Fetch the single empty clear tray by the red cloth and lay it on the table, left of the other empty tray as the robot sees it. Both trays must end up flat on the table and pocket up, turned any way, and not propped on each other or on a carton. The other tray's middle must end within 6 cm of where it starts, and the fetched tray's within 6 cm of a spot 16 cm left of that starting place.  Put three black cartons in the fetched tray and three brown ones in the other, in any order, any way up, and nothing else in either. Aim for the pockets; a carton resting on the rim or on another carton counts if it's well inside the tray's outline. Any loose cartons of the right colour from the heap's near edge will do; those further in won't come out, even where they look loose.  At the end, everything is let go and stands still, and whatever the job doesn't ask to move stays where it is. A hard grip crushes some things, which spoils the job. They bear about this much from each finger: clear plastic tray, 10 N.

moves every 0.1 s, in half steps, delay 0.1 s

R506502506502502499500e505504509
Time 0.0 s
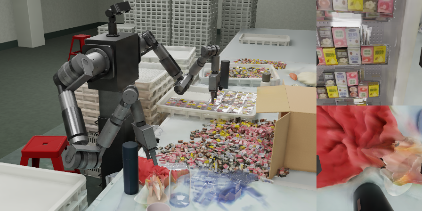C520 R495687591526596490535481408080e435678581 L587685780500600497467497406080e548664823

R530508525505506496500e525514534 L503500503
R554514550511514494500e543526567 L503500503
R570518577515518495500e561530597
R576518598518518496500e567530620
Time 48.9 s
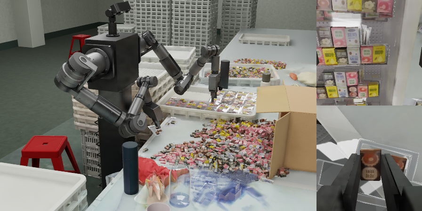C520 R501711736531593518553499415015e464677653 L587685781501600497467498406080e547664823

hold
hold
hold
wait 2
R500500500500500500514
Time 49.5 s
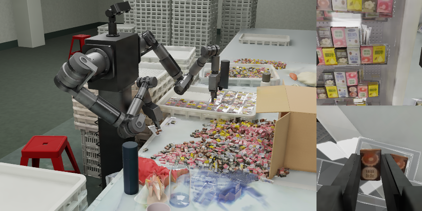C520 R501711736530593519553500415015e463678654 L587685781501600497467498406080e547664823

R500498500500500500513
R502474495
R504452492e496496518
R517426464e510490505
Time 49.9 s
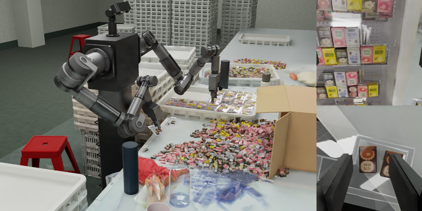C520 R502706734530594518553499415028e464677654 L587685781501600497467498406080e547664823

R524410438
R531426440
R525448457
R513474478
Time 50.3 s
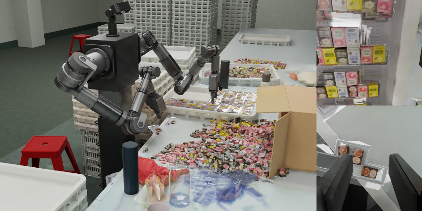C520 R505692724530594519553500415028e469674653 L587685781501600497467498406080e547664823

R506490494e511494490
hold
hold
hold
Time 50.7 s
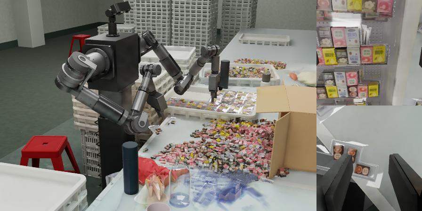C520 R506690723530594519553500415028e470673652 L587685781501600497467498406080e547664823

hold
hold
hold
hold
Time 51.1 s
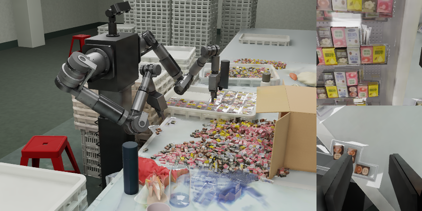C520 R506690723530594519553500415028e470673651 L587685781501600497467498406080e547664823

hold
hold
hold
hold
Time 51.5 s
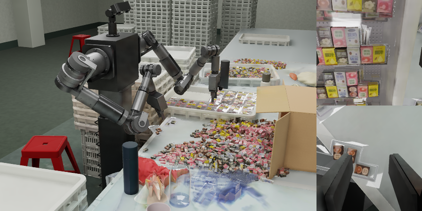C520 R506690723530594519553500415028e470673651 L587685781501600497467498406080e547664823

hold
hold
hold
hold
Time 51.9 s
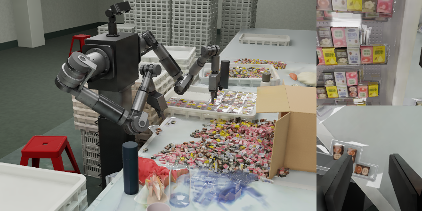C520 R506690723530594519553500415028e470673651 L587685781501600497467498406080e547664823

done
